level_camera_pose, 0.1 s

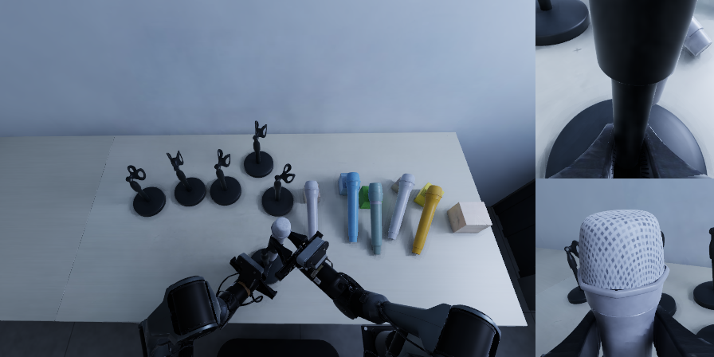R 9 742 238, -72 6 70, 69 20 69, 37. L -34 927 211, 54 50 68, 78 0 -62, 16. Camera 967, -3 87 48, 100 3 0
R502686310428506570569520569037 L491732303554550568578500438016

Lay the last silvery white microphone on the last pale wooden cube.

R502679311429506570570521569000 L493732302556550566577499436000
